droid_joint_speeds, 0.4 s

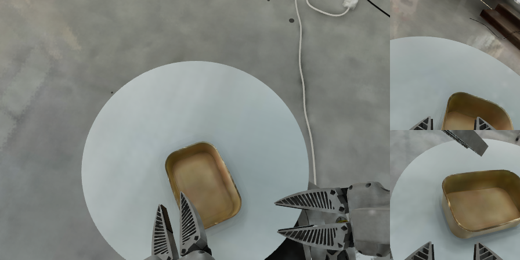R joints -55 -59 -43 -135 22 -42 50, 388 34 122, 7 69 -72, 98 8 17, 39. L joints 132 5 7 -158 -44 33 50, 403 230 117, 82 17 -55, 43 -82 39, 38. Camera 328 185 705, 35 2 -94, 2 -100 -1

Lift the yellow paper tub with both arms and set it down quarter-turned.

[0.20, 0.23, -0.25, 0.30, -0.19, 0.21, 0.23, 0.67, -0.06, -0.11, 0.07, 0.02, 0.26, 0.22, -0.06, 0.67]
